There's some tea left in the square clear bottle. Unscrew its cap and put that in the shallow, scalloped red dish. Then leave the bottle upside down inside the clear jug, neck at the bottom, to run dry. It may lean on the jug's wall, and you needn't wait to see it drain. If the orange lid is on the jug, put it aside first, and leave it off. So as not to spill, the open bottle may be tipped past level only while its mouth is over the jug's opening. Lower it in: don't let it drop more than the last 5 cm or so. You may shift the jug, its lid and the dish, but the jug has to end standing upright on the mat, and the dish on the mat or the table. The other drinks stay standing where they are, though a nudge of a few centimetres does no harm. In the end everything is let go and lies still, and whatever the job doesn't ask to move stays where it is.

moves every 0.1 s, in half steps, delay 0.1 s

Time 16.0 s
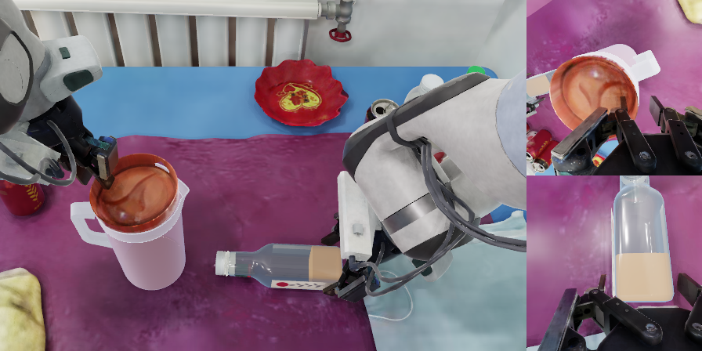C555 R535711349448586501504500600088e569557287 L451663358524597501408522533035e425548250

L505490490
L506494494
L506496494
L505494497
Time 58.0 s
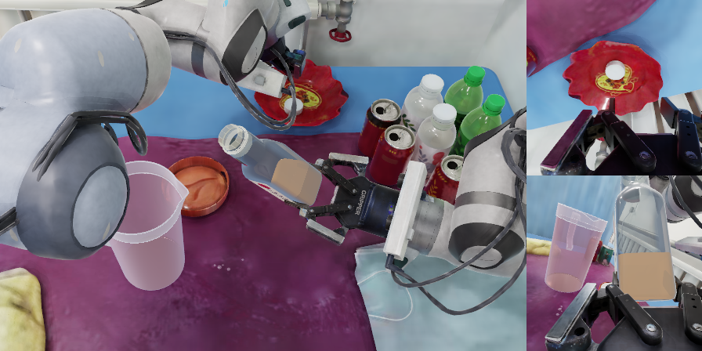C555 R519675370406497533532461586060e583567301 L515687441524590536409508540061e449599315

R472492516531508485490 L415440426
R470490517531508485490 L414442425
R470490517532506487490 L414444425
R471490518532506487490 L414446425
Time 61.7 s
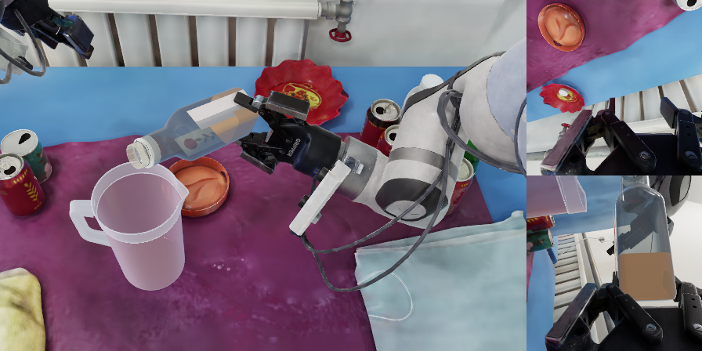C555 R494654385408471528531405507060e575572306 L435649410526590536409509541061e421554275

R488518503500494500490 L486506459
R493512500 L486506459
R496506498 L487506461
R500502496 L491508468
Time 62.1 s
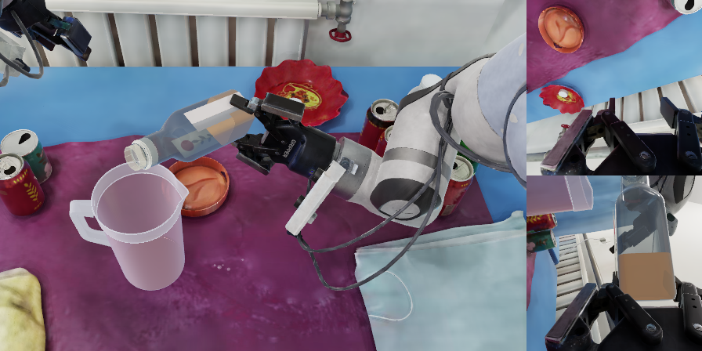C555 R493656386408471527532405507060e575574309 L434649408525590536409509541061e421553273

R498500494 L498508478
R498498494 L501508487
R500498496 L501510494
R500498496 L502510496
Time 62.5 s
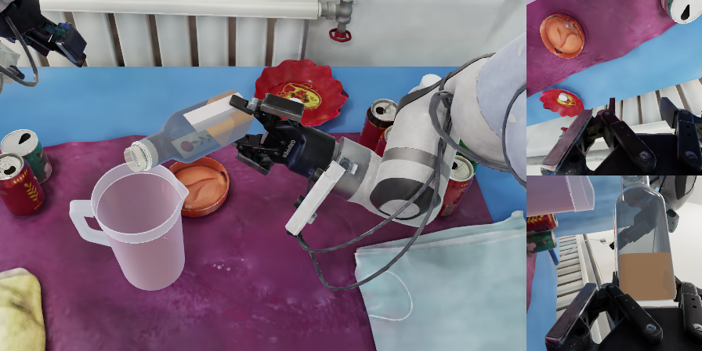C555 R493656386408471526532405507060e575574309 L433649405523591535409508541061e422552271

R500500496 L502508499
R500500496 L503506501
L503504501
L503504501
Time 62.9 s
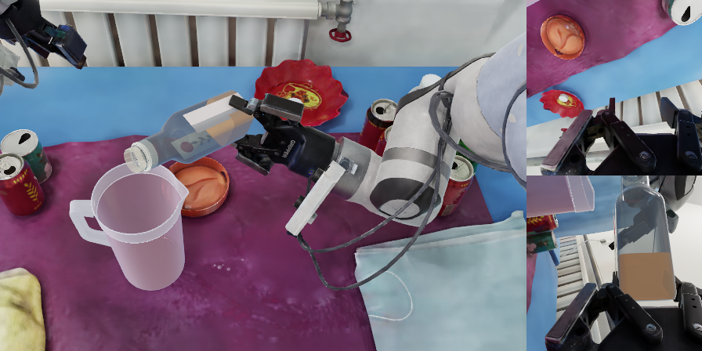C555 R492656386408471526531405507060e575574309 L433649405523591535409508541061e422552271

L503504501
L503504501
L503504501
L503504501
L503504501
L501504502
L501504502
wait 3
L500500504
R502484503512500490490 L500500504
R504466507526500478490 L500500504
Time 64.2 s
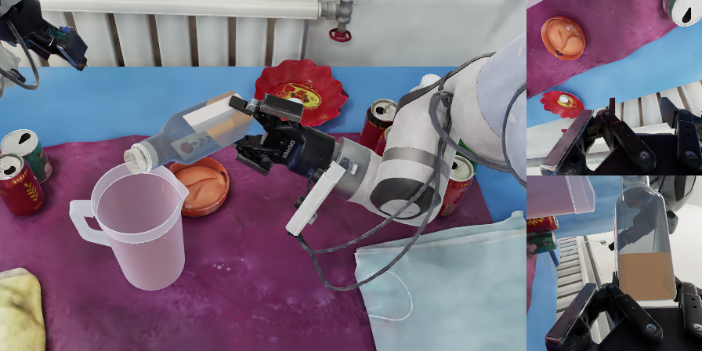C555 R492656386407471525531405507060e575574308 L433650405523591535409508541061e422552271

R504450507538500471490 L500500504
R500440504544502465490 L500500504
R495430496547502463490 L500500504
R492426491547504463490 L498500504
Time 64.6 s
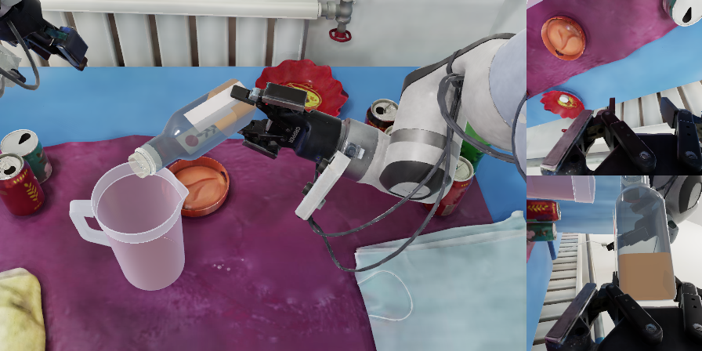C555 R494651388405477519522403490060e575570305 L434650405523591535409508541061e422552271

R488426484547504463490 L498500504
R487430480547502463490 L498500504
R486434471548502464490 L500500504
R486436466548502464490 L500500504
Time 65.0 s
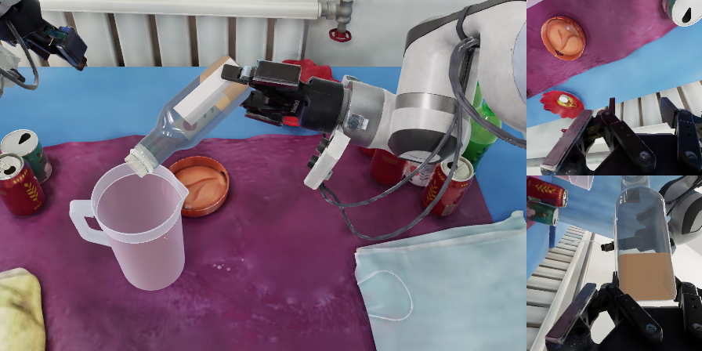C555 R491640387402488514507406466060e573563295 L433650405523591535409508541061e422552271

R482440461548502464490 L500500504
R482444457548502464490 L500500504
R479446452547502465490 L500500504
R477448449547500465490 L500500504
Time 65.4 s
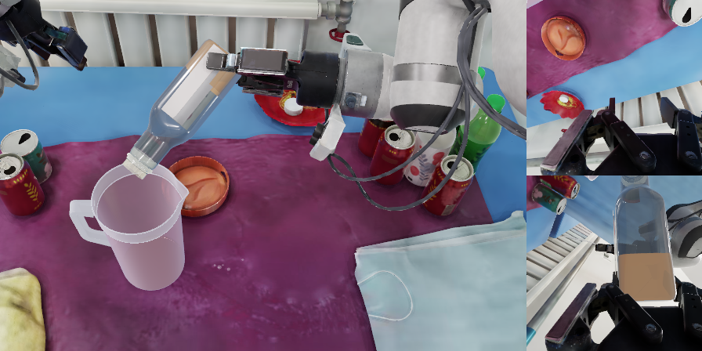C555 R487631384401500510494417444060e572556285 L433650405523591535409508541061e422552271

R473454443547500465490 L500500504
R469458441547500465490 L500500504
R467466438548500464490
R466472436548498464490
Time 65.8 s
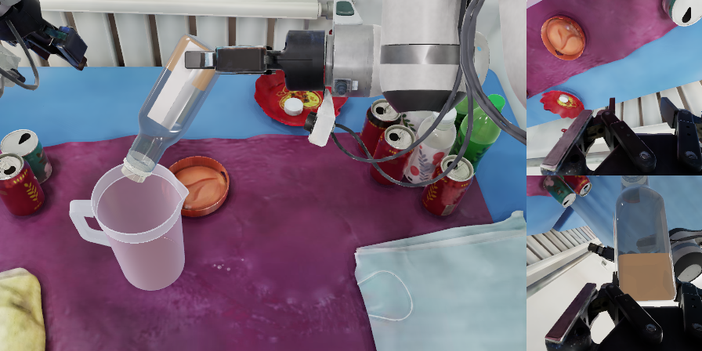C555 R482624378401514509484435426060e571552274 L433650405523591535409508541061e422552271

R465478434546498464490
R465484434546496464490
R464492433546496464490
R463500431547496463490
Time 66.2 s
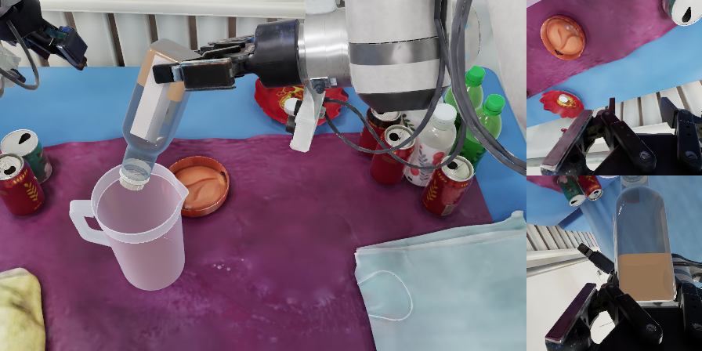C555 R474620370405528509479457413060e570549263 L433650405523591535409508541061e422552271

R463510431547496463490
R463518431546496464490
R466532432545498462490
R468544435543500463490
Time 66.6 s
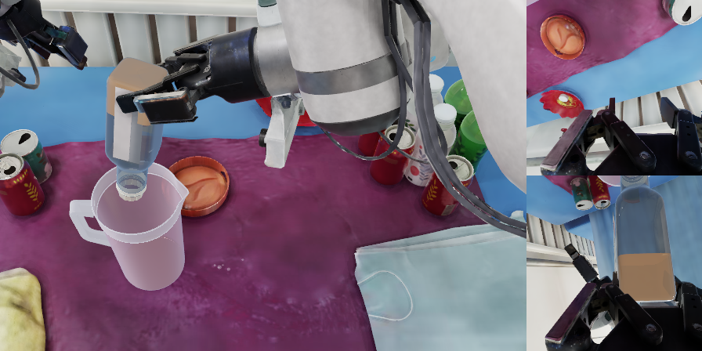C555 R465622361410542513478481404060e569548255 L433650405524591535409508541061e422552271

R487564454530502473490
R503578472521502484490
R518578491512504492490
R520586506506508498490
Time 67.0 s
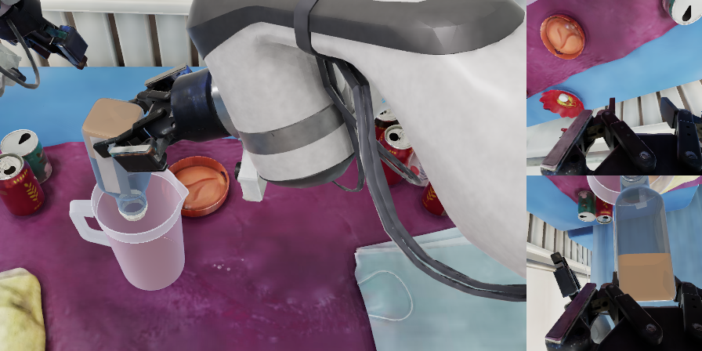C555 R460631353416552517479498402060e567548253 L433650405524591535409508541061e422552271

R514592510504508500490
R508588512503508501490
R504590509502508499490
R504586509502508499490
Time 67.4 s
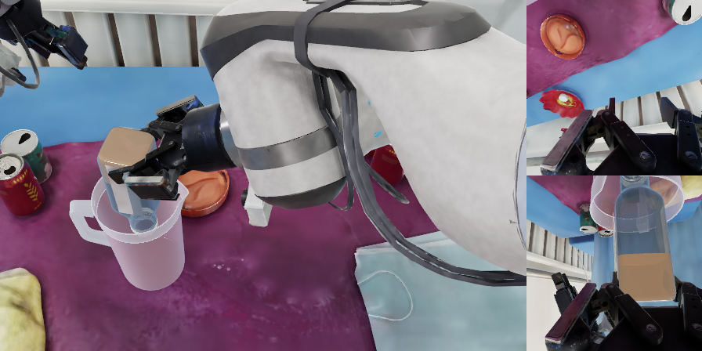C555 R462644353416552517479499402060e565549258 L433650405524591535409508541061e422552271

R503578508502508499490
R503558508502508499490
R503548508503508498490
R502536511504508500490
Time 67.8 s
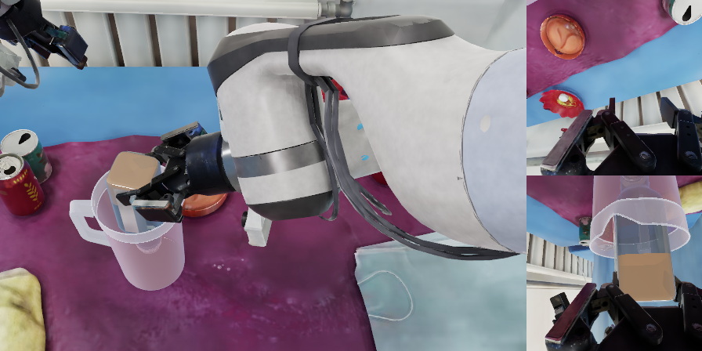C555 R462656353416552517479498402060e563551265 L433650405524591535409508541061e422552271

R502530511504508500490
R502528511504508500490
R502524511502508499490
R500522512502508499490
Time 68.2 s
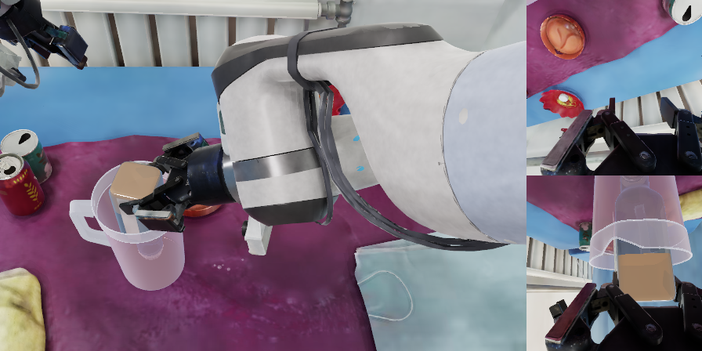C555 R462661353416552517479499402060e562551269 L433650405524591535409508541061e422552271

R500520512502508499490
R501520513504508500490
R501518513504508500490
R501514513504508500490
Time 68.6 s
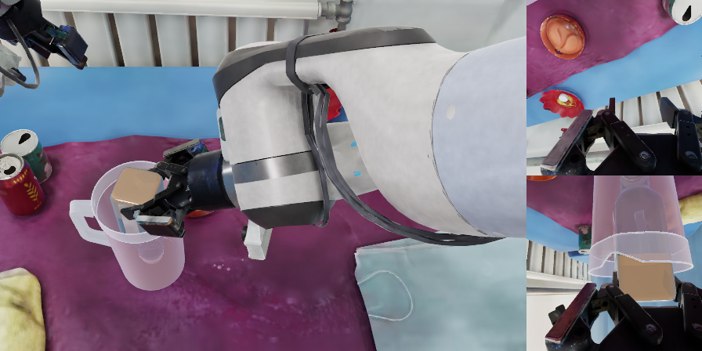C555 R462663353416552517479499402060e561552271 L433650405524591535409508541061e422552271

R501508513502508499490
R501504513502508499490
R503502512502508499490
R503502512502508499490
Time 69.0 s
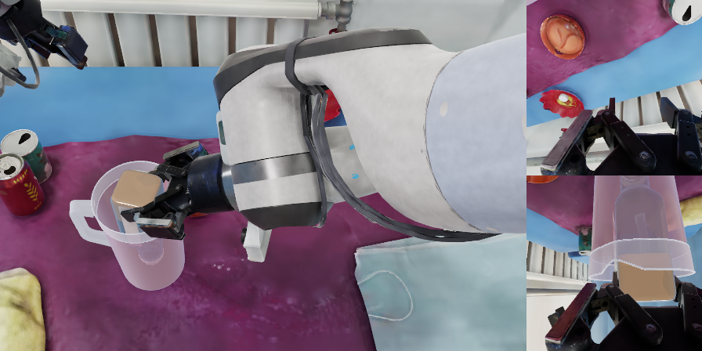C555 R462665353416552517479499402060e561552272 L433650405524591535409508541061e422552271

R505502511502508499490
R505502511502508499490
R505502511502508499490
R505502511502508499490
R505502511502508499490
R504502509502506499490
R500502504
R498500501
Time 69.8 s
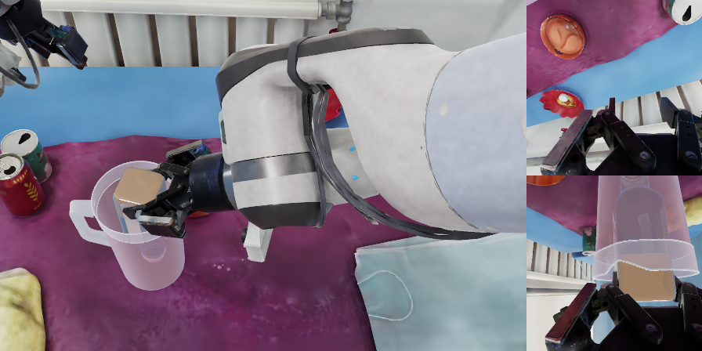C555 R463665354417552519477499403060e561552272 L433650405524591535409508541061e422552271

hold
hold
R498500501502502499515
R498500501502502499515
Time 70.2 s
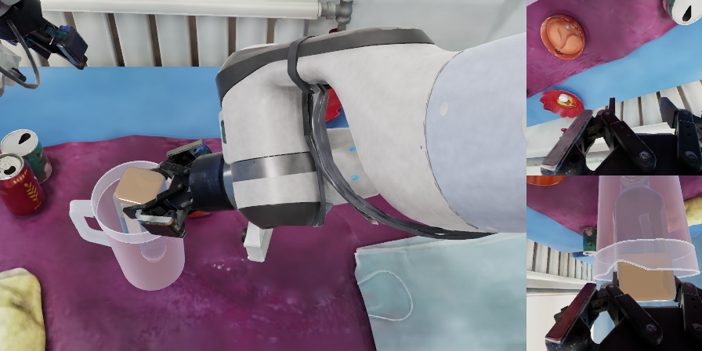C555 R463665354417552520476499403060e561552272 L433650405524591535409508541061e422552271

R497502499502500499515
R496502498502500499509
R497504495
R498506494
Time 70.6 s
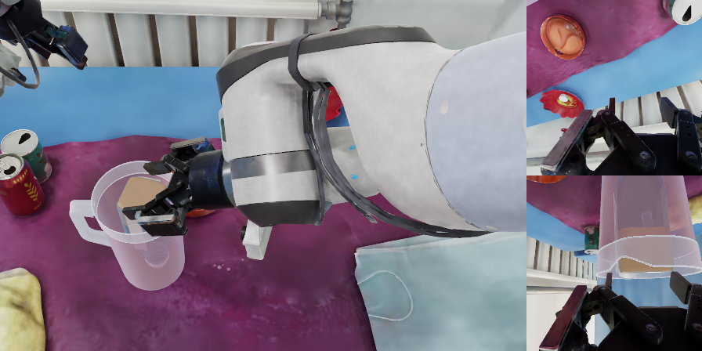C555 R463664355417551521476500403074e561552272 L433650405524591535409508541061e422552271

R500508493
R500508493
R500508493
R500508493
R501508494
R501506494
R501506494
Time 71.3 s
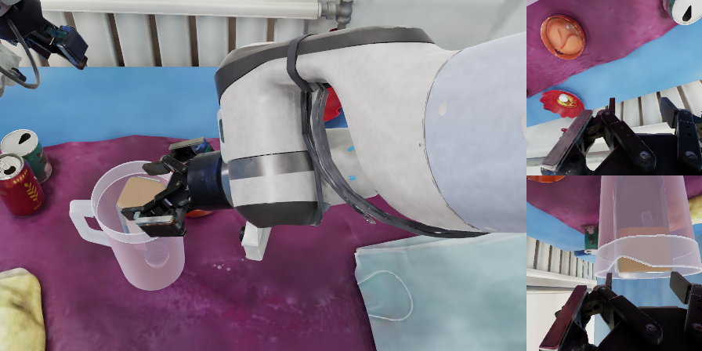C555 R462664355417551521476500403074e561552271 L434650405524591535409508541061e422552271

R502506496
R502506496
R506496494
R512486492
R522468490
R530450488
R547416484
R561392477
R570376469
R571370459
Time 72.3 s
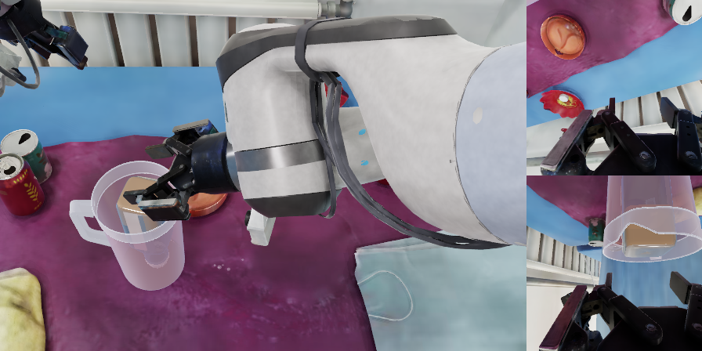C555 R465654357417551522475502403074e564550265 L434650405524591535409508541061e422552271

R566386455
R559408455494498499500
R548448460494498499500
R538480466492496498500
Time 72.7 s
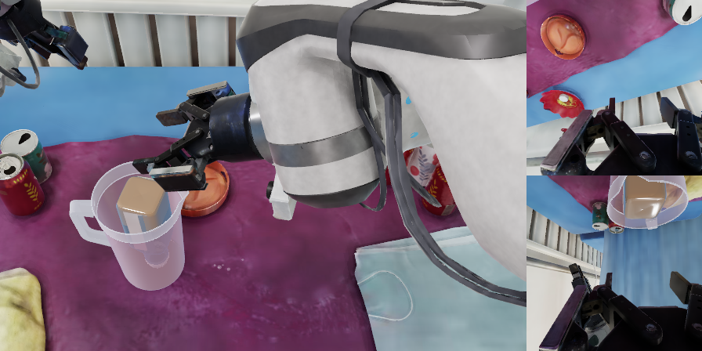C555 R471636355417550524474503403074e569548250 L434650405524591535409508541061e422552271

R529502472491496497500
R525510477491496497500
R524508478492496498500
R521506477492496498500
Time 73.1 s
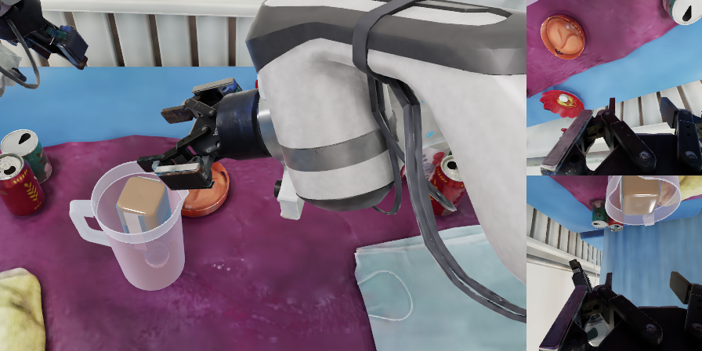C555 R472634354417550524474503403074e570548246 L434650405524591535409508541061e422552271

R520504480493496497500
R520504480493496497500
R520504480493496497500
R520504480493496497500
R520504480493496497500
R520504480493496497500
R520502483493498497500
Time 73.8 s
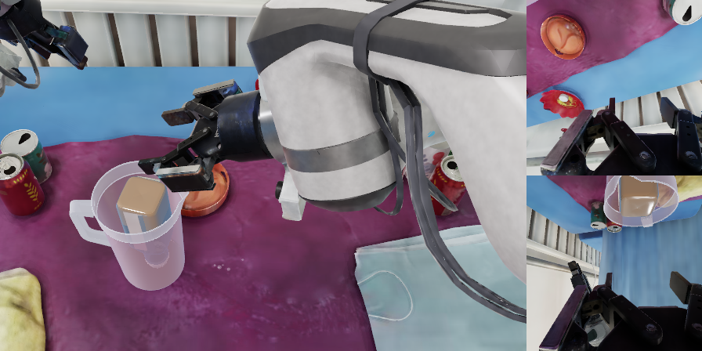C555 R473635353417551522475502403074e570548246 L434650405524591535409508541061e422552271

R515498486
R510494489
R503494491
R503496493
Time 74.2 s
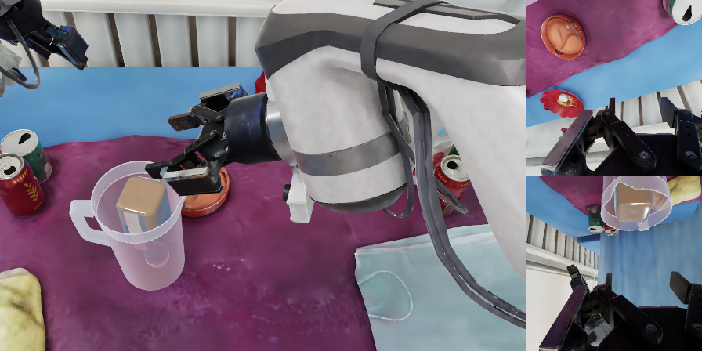C555 R474635352417552521476500403074e570548245 L434650405524591535409508541061e422552271

R503498493
R503498493
R501498494
R501496494
R501496494
R501496494
R501496494
R501496494
R502496496
R502498496
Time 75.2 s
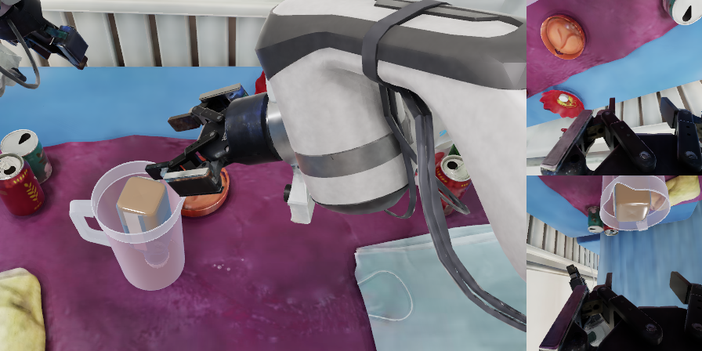C555 R475635352417552521476500403074e571548244 L434650405524591535409508541061e422552271

hold
hold
hold
hold
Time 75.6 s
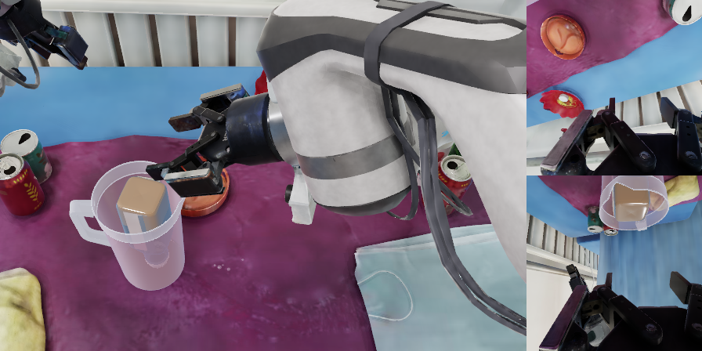C555 R475635351417552521476500403074e571548244 L433650405524591535409508541061e422552271

hold
hold
hold
hold
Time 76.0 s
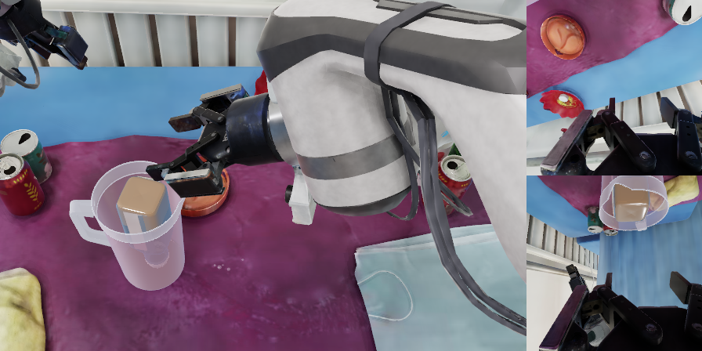C555 R475635351417552521476500403074e571548244 L433650405524591535409508541061e422552271

done
